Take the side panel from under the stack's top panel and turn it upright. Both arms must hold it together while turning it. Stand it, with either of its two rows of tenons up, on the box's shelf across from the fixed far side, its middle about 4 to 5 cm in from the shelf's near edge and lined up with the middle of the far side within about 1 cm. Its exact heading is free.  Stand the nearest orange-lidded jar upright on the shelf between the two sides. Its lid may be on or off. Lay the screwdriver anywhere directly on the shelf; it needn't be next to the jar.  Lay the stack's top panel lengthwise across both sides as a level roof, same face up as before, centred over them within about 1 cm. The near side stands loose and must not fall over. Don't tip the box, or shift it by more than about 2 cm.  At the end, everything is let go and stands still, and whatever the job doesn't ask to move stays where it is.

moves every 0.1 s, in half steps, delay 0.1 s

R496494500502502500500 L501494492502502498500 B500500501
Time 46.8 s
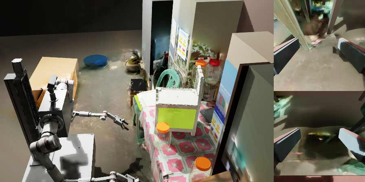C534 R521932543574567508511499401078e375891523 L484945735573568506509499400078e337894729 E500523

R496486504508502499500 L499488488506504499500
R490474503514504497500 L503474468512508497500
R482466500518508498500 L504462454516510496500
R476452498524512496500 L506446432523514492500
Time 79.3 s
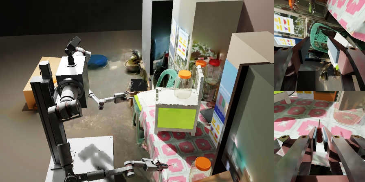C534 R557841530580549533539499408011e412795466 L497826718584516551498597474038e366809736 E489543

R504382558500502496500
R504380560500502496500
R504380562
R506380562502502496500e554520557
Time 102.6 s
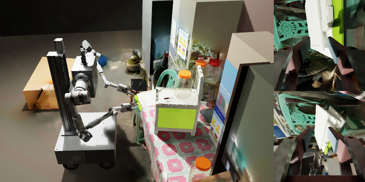C534 R506880743573533559475594478035e387861630 L498891819592539494461592500038e380820888 E520552

R542554534 L510522508503508503500
R542552536 L510520502e519496506
R540550533 L510516502
R534540529 L509512499
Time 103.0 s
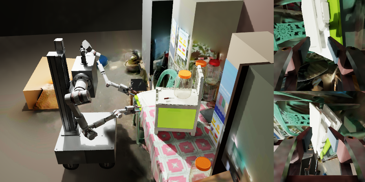C534 R514892749573535559474594478035e397861634 L501895821591541491459591503038e383818890 E520552

R525532523 L506510500
R517522516 L504506500
R512514509 L504504500
R507504505
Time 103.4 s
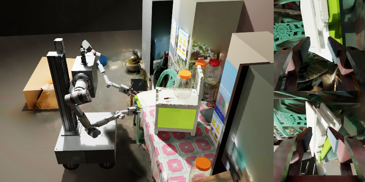C534 R519898753573535559474594477035e402860638 L502897821591541491460591504038e384819889 E520552

R501502503
hold
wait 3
R504502501 L503504497
R507504503 L508508497
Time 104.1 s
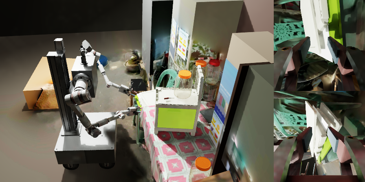C534 R519899753573535559474594477035e403860639 L503897821591541491460591504038e384819889 E520552

R514508508 L517516494
R519510512502502501500 L525520491
R523506518 L532514489
R523506522 L536508491
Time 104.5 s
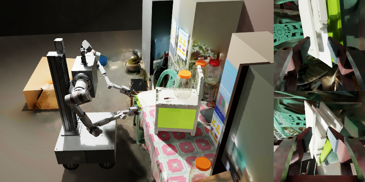C534 R522901756573535559473594478035e406859642 L506900820591541491460591504038e386823886 E520552

R527502524 L537504493
R526500526 L537500493
R521498523 L532498491
R514498523 L523498490
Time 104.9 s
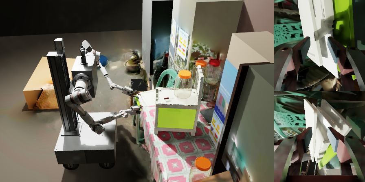C534 R527901760573535559473594478035e411857647 L514901818591541491460591504038e389826884 E520552

R505498519 L512500487
R498498514 L506500485
R496498511 L501498487
R494498509 L497496490
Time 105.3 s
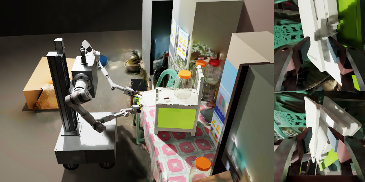C534 R529901763573534559473594478035e412856650 L516901816591541491460591504038e391828882 E520552

R493494506 L497494492
R496490505 L499490493
R494488504 L495488496
R490486503 L493490497500502500500
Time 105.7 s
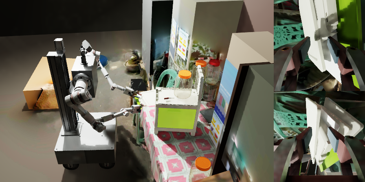C534 R529899763573535558474594477035e411856651 L516899816591541492459591505038e390828882 E520552

R478490500 L484494496
R470494501502504501500 L475496497
R461498501 L469500496499504502500
R454500501501504503500e449502508 L468500498499506502500
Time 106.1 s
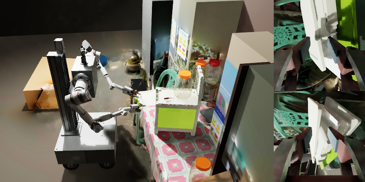C534 R525898763574534557474594478035e405856653 L512898816591541492460591506038e389826884 E520552

R454500501 L468502500
R453498505502504501500 L469502503498504499500
R451500504502506501500e426486533 L469502503498506499500
R448502507502506501500 L470500505500508500500
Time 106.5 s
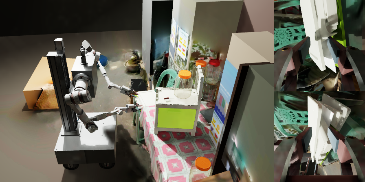C534 R515898763576535555473594478036e393855656 L506898816591540488460591507038e386822887 E520552

R447502509502508501500 L472502506499508502500
R447502509501508503500 L472502506499506502500
R456504508503506503500e447476530 L477504504498504499500
R467504506 L483508500498504499500
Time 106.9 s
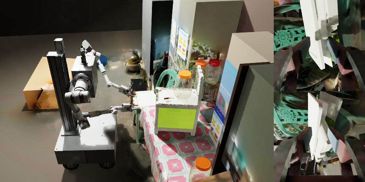C534 R505898764579534552472594479036e379850664 L501898818590540484461591509038e385817890 E520552

R481506505 L491512501
R492512503e490492513 L497512501e508498501
R499510497 L500510504
R502508490 L501508509
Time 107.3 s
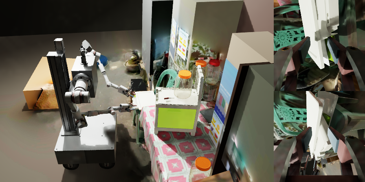C534 R502899765579534551472594480036e375849666 L499900819590540483461592509038e386816891 E520552

R502504484 L494506515
R502504479 L488502519
R499502471 L467502519
R496504468501500496500 L446500517
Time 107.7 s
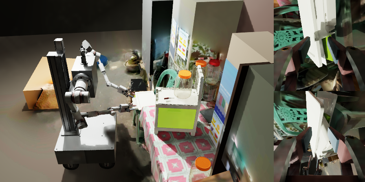C534 R501899763578534552472594482036e375850663 L496901820589541481460591508038e386814892 E520552

R506504470507494488500 L442504505499504497500
R516506476512490486500e542538427 L447506494497508492500
R527510476513488479500 L468514468492516477507
R532504480514488476500 L488522444490524466507
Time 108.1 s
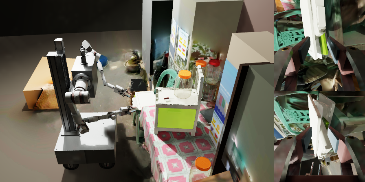C534 R503899758578523558480597488036e380856651 L487901820591534476467594507039e383812893 E520552

R532508480515488478500 L502526432487526462513
R533506483515488478500 L509524430486526460509
R525508486510492485500 L510518448490520470509
R516506491506494491500 L510512465494512483505
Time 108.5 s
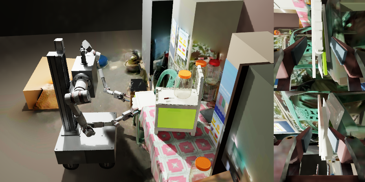C534 R509900755575503566497600499036e392859644 L486905807590507457494600502052e385827883 E520552

R508502497 L506504485497506490500
R503502499 L502502494
hold
hold
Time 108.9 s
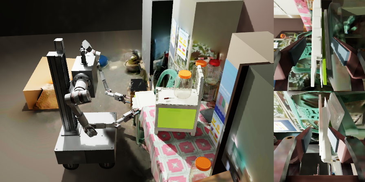C534 R510901754574500568500600501036e396859643 L487906804589500454500600500055e388832879 E520552

hold
R503502499 L503500499
R505502498 L508498497
R511502500 L516498493
R515502506 L523498490
R520502515 L529496486
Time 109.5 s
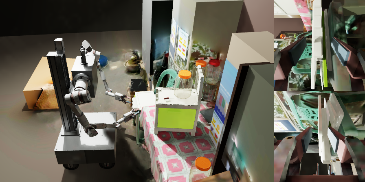C534 R511901754574500568500600500036e397859644 L489906803589500454500600500055e389832878 E520552

R525500519498500499500 L532496485
R524498520 L533498483
R522498520 L533500483
R516500515 L528500485
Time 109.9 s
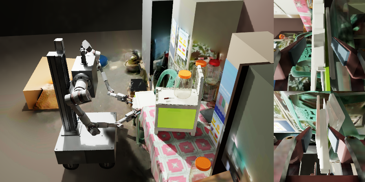C534 R516902757574501568500600499036e402858647 L496905800589500453500600500055e392834877 E520552

R510498508e520498499 L523498490
R505500504e514502493 L516498493
L510500496e493506495
R500500500500500500464 L505502498499502502460e491504496
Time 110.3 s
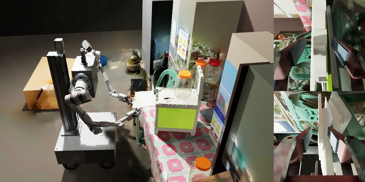C534 R518901759574500568500600500036e406857648 L499905797588500453500600500055e394835875 E520552

R500500500500500500464 L500502500499500502460
R500500500500500500476 L500500500500500500460
R500500500500500500492 L500500500500500500476
R500500500500500500492 L500500500500500500478
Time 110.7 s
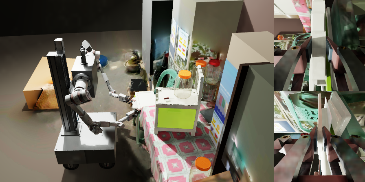C534 R518901759574500568500600500010e406857648 L500905797588500453500600500024e393836874 E520552

R500502500500500500492 L500502500500500500478
L500502500500500500478
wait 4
R500496500
R500492500
R500486500
R500480500
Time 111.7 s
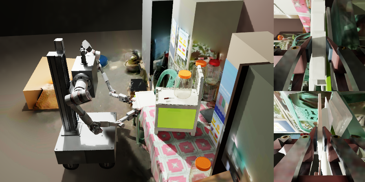C534 R518900759574501567500600499010e405858648 L500905797588500453500600500024e393836874 E520552

R500476500 L500498500
R500476500 L500496500
R500482500 L494492500
R500488500 L489488500
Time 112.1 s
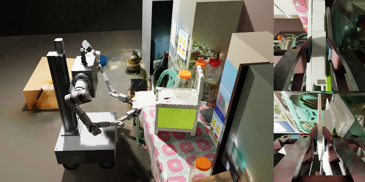C534 R518898758574502567500600498010e404858645 L499905796588500453499600500024e393836875 E520552

R500494500 L468490500
Re508502490 L451492500
Re508502490 L425496500
L409498500
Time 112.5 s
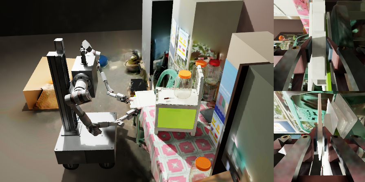C534 R518897758574501567500600498010e404859644 L491903796588501453499600500024e388834877 E520552

L403502500
L404502498
L401502499
L401502499
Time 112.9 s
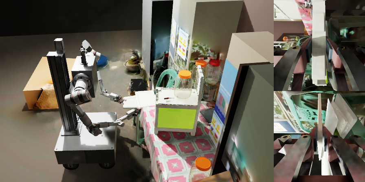C534 R518897758574501567500600498010e404859643 L472903796588501453499600500024e379831879 E520552

L401502499
L401502499
L401502499
L402502497
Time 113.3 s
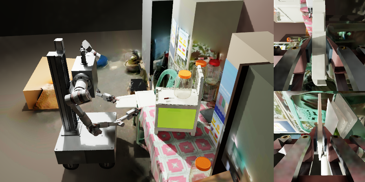C534 R518897758574501567499600498010e404859643 L452903797588500453500600500024e370829879 E520552

R496504500 L412502499
R494508500 L423502499
R488514497 L446500500
R484520498 L466500499
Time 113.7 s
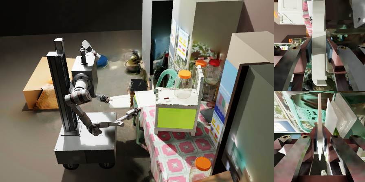C534 R517897758574501567500600499010e404859643 L434903796588501452499600500024e363827878 E520552

R480524496500498500492e499502493 L485500500
R480526496e501502492 L496500499
R479526498
R479526498
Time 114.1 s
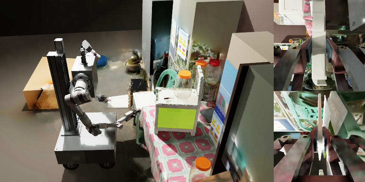C534 R512902757573501568500600499010e403859643 L431903796588501452499600500024e361827878 E520552

R484524496
R490522498
R496518500
R499514502
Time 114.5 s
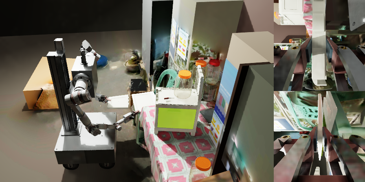C534 R510906757573501568499600499010e402859644 L431903796588501452499600500024e361827878 E520552

R500510500
R500508500
R500504500
hold
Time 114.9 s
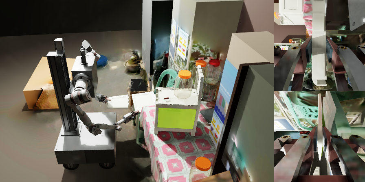C534 R510907757573500568500600500010e403859645 L431903796588501452499600500024e361827878 E520552

hold
hold
R500502500498498499506
hold
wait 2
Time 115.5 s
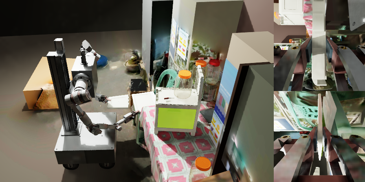C534 R510907757573500569500600500010e404859645 L431903796588501452499600500024e361827878 E520552

hold
R500502500500500500514
R500502500500500500508
R500500500500500500505
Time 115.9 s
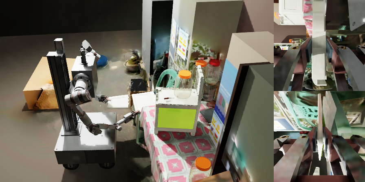C534 R510907757573500569500600500015e404859645 L431903796588501452499600500024e361827878 E520552

hold
hold
hold
R500500500500500500513
R500500500500500500512
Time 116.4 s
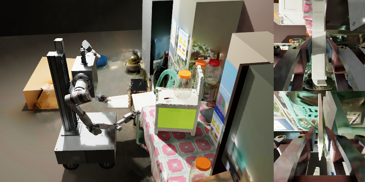C534 R510907757573500569500600500020e404859645 L431903796588501452499600500024e361827878 E520552

R500502500500500500509
hold
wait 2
R495500496500500500507 L499496502
R491500490500500500507 L499490502
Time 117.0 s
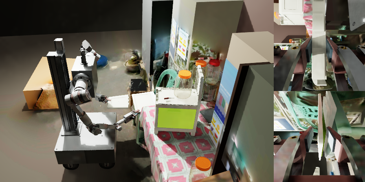C534 R510907757573500569500600500030e403859645 L431903796588501453499600500024e361827878 E520552

R479498483500500500505 L500476500
R468502472 L500466500
R454500464 L500454500
R443498460 L503448499
